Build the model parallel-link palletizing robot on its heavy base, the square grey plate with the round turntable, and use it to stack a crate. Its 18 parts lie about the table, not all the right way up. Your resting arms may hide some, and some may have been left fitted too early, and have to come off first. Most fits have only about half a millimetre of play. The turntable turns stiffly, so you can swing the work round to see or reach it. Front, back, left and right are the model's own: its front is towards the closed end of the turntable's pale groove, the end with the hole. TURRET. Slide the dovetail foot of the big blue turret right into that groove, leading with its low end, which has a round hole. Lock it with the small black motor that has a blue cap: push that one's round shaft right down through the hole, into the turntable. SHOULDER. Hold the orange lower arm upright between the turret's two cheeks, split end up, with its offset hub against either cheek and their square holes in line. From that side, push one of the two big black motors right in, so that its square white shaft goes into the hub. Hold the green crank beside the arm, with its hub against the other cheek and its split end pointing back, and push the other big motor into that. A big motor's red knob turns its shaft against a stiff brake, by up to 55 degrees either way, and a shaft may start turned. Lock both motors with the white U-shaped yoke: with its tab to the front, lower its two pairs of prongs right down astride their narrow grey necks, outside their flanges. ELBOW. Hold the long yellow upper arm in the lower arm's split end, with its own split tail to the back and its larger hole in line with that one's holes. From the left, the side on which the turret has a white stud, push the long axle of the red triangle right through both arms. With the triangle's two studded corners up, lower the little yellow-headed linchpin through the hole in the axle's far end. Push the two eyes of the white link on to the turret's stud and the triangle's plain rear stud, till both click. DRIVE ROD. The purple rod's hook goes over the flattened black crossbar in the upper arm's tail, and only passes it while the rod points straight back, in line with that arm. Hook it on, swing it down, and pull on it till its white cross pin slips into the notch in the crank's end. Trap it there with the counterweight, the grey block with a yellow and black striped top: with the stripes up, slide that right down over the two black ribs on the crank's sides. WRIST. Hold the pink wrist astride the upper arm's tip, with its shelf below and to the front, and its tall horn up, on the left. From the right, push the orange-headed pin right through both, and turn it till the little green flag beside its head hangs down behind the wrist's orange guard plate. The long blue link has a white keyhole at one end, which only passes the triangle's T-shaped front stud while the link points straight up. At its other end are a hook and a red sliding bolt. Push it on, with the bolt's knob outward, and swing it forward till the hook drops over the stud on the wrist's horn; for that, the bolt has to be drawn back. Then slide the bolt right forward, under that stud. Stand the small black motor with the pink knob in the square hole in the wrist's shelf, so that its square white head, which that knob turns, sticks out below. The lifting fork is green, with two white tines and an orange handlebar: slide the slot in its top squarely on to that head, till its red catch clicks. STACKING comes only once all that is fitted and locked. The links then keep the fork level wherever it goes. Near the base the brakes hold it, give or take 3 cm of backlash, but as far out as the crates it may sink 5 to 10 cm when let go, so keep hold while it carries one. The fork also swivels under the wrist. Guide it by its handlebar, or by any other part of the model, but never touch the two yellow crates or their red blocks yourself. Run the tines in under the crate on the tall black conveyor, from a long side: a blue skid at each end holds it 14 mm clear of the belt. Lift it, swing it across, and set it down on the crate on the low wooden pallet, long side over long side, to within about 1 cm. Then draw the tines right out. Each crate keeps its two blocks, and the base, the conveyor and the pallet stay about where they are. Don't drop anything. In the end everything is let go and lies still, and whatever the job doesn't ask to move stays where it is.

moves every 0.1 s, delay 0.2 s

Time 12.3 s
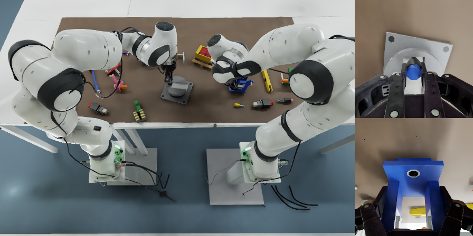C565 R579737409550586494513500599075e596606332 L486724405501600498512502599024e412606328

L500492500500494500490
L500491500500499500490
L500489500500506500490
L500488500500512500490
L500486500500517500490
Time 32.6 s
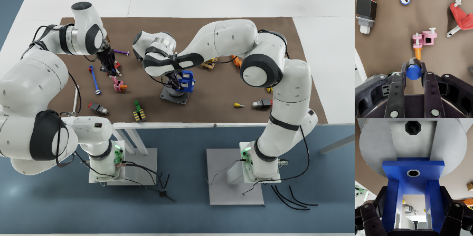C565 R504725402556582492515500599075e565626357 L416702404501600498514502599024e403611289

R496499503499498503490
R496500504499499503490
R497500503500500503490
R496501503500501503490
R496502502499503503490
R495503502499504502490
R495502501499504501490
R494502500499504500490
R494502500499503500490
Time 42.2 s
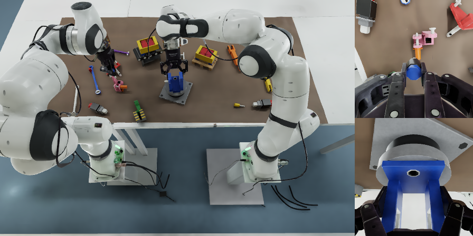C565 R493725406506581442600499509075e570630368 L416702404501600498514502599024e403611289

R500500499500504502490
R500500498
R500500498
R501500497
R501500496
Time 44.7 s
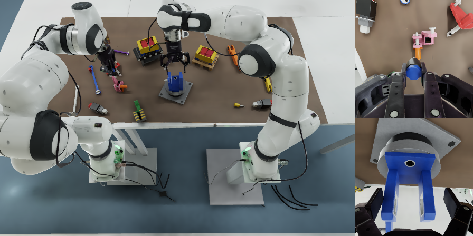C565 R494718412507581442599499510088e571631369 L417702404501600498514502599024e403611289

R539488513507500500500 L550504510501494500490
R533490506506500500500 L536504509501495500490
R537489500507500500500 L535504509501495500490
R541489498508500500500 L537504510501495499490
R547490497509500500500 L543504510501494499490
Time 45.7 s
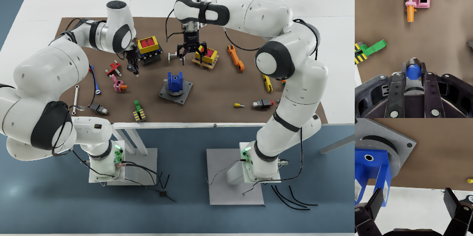C565 R516708418506587451599499511088e582619359 L445704408499600498506502600024e406608300

R539491498508500501500 L537504508501495499490
R541491498509500501500 L539504509501495498490
R546490499509500500500 L544504510501494498490
R536493499508501500500 L534503509501495499490
R538491499508501501500 L536504509500495499490
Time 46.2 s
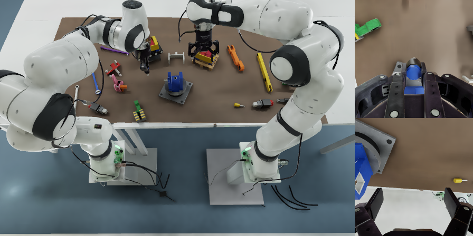C565 R530704417505591458599500511088e589612348 L459705409499600499501501600024e408606307

R540490499509500501500 L537504511501495500490
R546488499509500501500 L541504513501495500490
R536491500508500501500 L530503512502496501490
R537490499508500501500 L530504513502496501490
R539489499509500501500 L530505514502496501490
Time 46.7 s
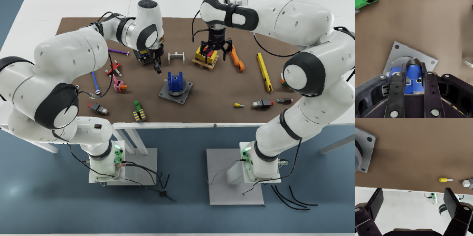C565 R544700416504593464599500511088e595607337 L475706410501600498496502600024e410606315

R545488500510500501500 L534506514502496502490
R536490500508500501500 L526505513502497502490
R537489499509500501500 L526507510501497500490
R539488499509500500500 L529509505
R544487500510500500500 L526511505
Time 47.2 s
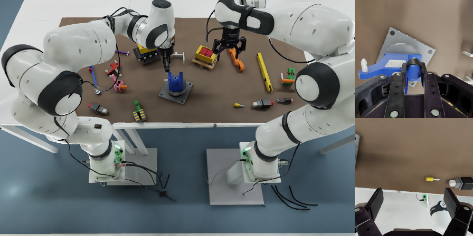C565 R557696415503596471599500511088e600605326 L484707413500600499492501600024e412606325

R535490501508500501500 L517509505502498501490
R537489500508500501500 L509513503502499502490
R539488500509500501500 L504516503503499501490
R545487501510500501500 L501519502503499501490
R535489501508501501500 L499515502504499501490
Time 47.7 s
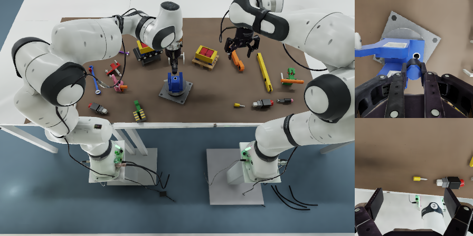C565 R570692414502597478599500511088e604605315 L493710412501600497491503600024e413607332

R537488500509501501500 L497511502504499502490
R539487500509500500500 L496506503504499502490
R544486500510500500500 L495503504504499502490
R534488500508500500500 L495503504504500502490
R535488500508500501500 L495503504504500502490
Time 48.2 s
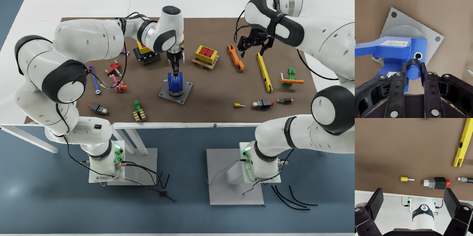C565 R584688413501599485599500511088e607606306 L494714412502600497490504599024e413607334

R533488500508500500500 L496502503503500501490
R534489501508500500500 L497502501
R532489501508501500500 L497500501
R525491501507500500500 L497499500
R520492501506500500500 L497498500
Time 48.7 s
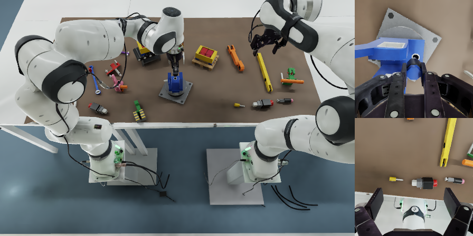C565 R597684412500600491599501511088e609607298 L493715413501600499491501600024e413607334

R517494502506500500500 L498498500
R516494503505500499500 L498498500
R516495503505501499500 L498498500
R515495503505501499500 L498498500
R515495503505500500500 L498498500
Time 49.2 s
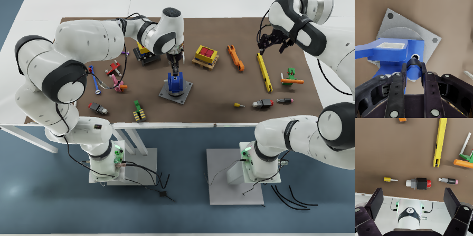C565 R602682411499600495599501511088e609609294 L493715413501600499491501600024e413607334

R515494502505500500500 L498498500
R513494502504500500500 L498498500
R510495502504501499500 L498499500
R507496503504501499500
R506497503503500499500
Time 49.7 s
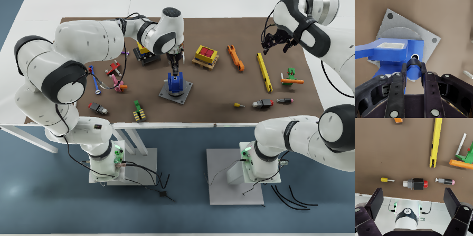C565 R606681411499600497599502511088e610609293 L493715413501600500491500600024e413607333

R505498503503500499500
R505498503503500499500
R505498502
R503498501
R502499500
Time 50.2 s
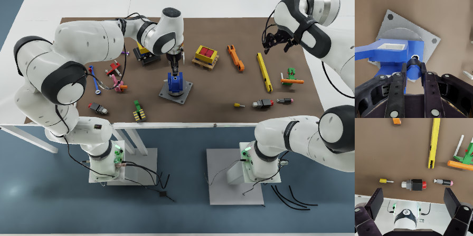C565 R607680412499600499599501511088e610610292 L493715413500600500491500600024e413607333

hold
hold
hold
hold
hold
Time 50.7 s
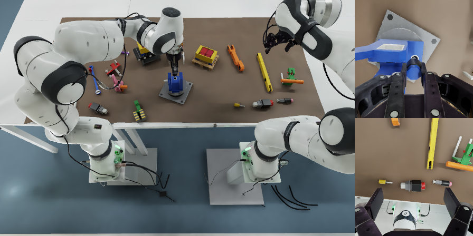C565 R608680412500600500599500511088e610610291 L492715413500600500490500600024e413607333

L501503500
L502505501501501499490
L502506501
L502507502
L502507501
L502506501
L502505501
L503504502
L503503502
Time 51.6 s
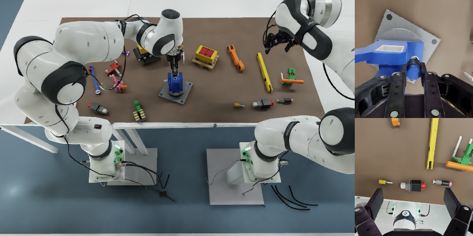C565 R608680412500600500599500511088e610610291 L492716413501600501490499600024e413607333

L503503502
L503503502
L503503501
L502503501
L502503500
L503503500
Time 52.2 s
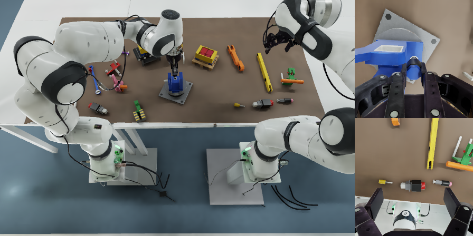C565 R608680412500600500599500511088e610610291 L492716413501600501490499600024e413607333

L503502500
L503502500
L503501500
L503500500
L502500500
L502499500
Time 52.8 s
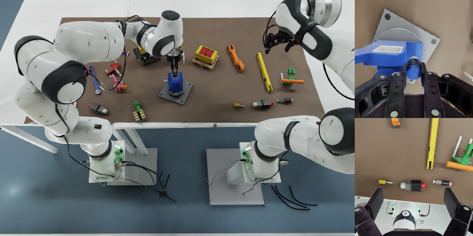C565 R608680412500600500599500511088e610610291 L492717413501600501491499600024e413607333

L502498501
L502498501
L501498501
hold
hold
hold
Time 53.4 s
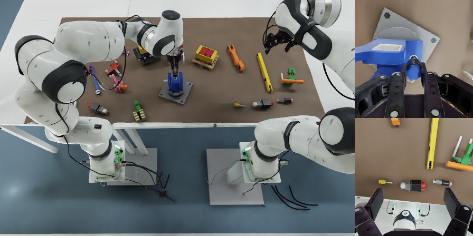C565 R608680412500600500599500511088e610610291 L493717413502600501491499600024e413607334

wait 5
L499499499
L498498498
L499499499
L499500499
hold
hold
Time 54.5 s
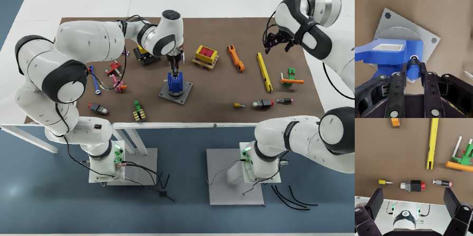C565 R608680412500600500599500511088e610610291 L493717413501600501491499600024e413607334

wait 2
L499501500500494500490
L498502500500488500490
L498503500500488500490
L499505500500491500490
L499506499500500500490
L499507499500507500490
L499507500500513500490
L499507501500517500490
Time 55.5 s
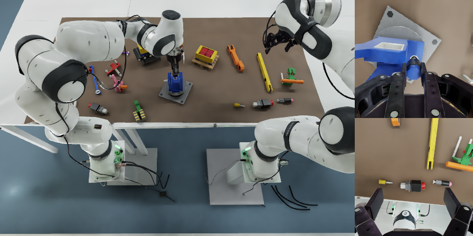C565 R608680412500600500599500511088e610610291 L493717413501600501486500599024e413607334

L499507502501513500490
L499507503501508500490
L499508503501497500490
L499508503501489500490
L499509503501483500490
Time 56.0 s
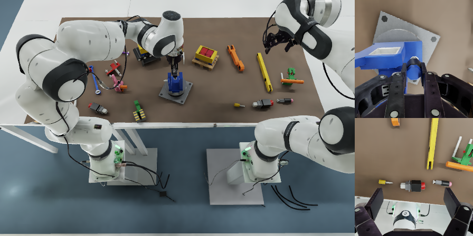C565 R608680412500600500599500511088e610610291 L493718413501600500501500600024e413607335

L499509503501479500490
L499509503501484500490
L498509503501489500490
L498508503501500500490
L499508502502507500490
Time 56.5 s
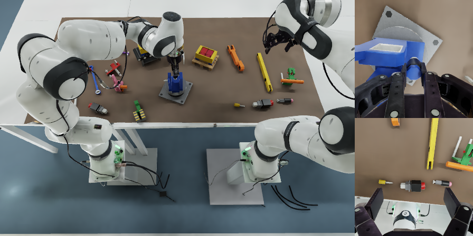C565 R608680412500600500599500511088e610610291 L493720413501600500486501599024e413607336

L499508502502514500490
L498508502502517500490
L498508502501513499490
L498508503501507499490
L498509503501497499490
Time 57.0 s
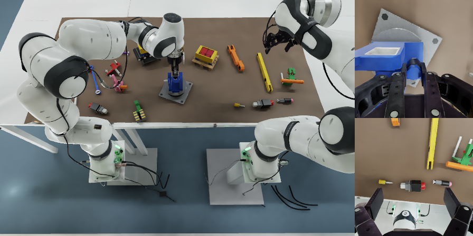C565 R608680412500600500599500511088e610610291 L493721413500600500497500600024e413608338

L498509503502489499490
L498509502502483499490
L498509502502479500490
L498509501502490500490
L499509501502501500490
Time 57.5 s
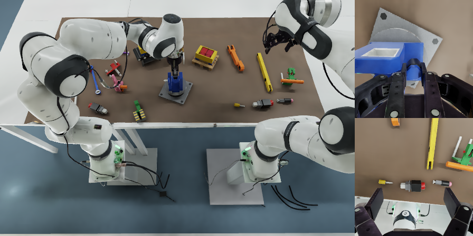C565 R608680412500600500599500511088e610610291 L493723414501600499493501600024e413608339

L498508501501504500490
L498508500501503499490
L498507501
L498506501
L498505501
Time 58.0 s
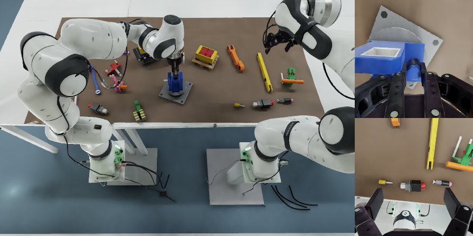C565 R608680412500600500599500511088e610610291 L493724414500600500491500600024e413608339

L498504500
L498504500
L498504500
L499502500500500500490
L499500499
L499500499500500500514
L499500499500500500511
L499500499500500500512
L499500499500500500507
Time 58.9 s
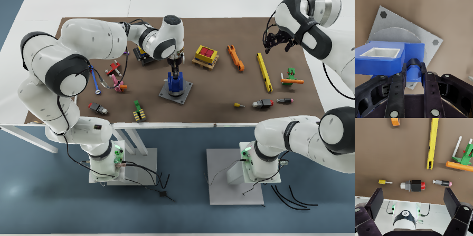C565 R608680412500600500599500511088e610610291 L493724414501600500491500600026e413608339

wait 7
L500491500
L500483500
L500473500
L499465499
L498459498
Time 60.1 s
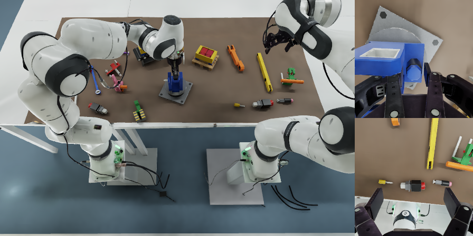C565 R608680412500600500599500511088e610610291 L493724414501600500492500600035e413608339

L498457497
L498457496
L498458495
L492460496498501500500
L485461496497503500500
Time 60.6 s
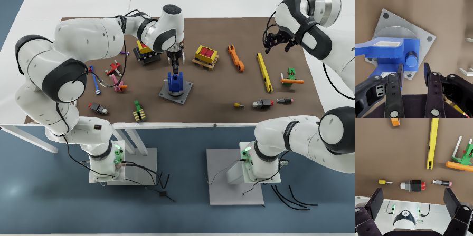C565 R608680412500600500599500511088e610610291 L493712415501600501492499600035e413607334

L472475497495508498500
L461487498494512497500
L458497498494513497500
L453506497494514497500
L452509495494514496500
